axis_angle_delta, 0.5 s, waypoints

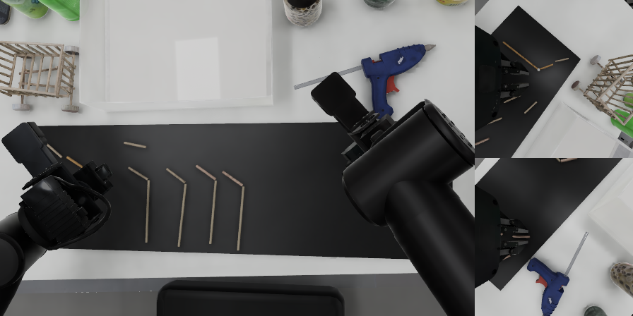R 500 -290 30, 8 7 -99, 65 -76 0, 20. L 460 177 43, 23 16 -96, 57 -82 0, 20. Camera 444 -207 862, 5 16 -99, -1 -99 -16

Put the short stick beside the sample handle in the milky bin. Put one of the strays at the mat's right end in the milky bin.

right position: 0.0 -0.1 0.0; rotation: 0.31 -0.27 -0.91 0.1; gripper: 2.1
left position: 5.6 11.8 -1.4; rotation: -0.39 0.41 0.83 18.8; gripper: 2.0
